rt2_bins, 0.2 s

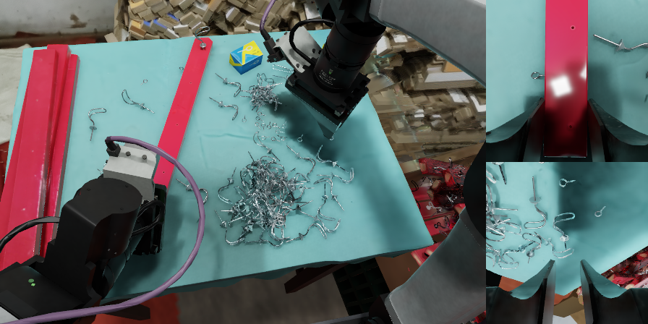R 321 -232 89, 3 3 -100, 63 -77 0, 24. L 242 78 23, 73 -27 -62, -35 -94 0, 39. Camera 51 -3 549, 43 -14 -89, -17 -98 7

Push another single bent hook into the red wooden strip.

0 123 124 119 123 136 132 184 128 128 128 128 128 128 155
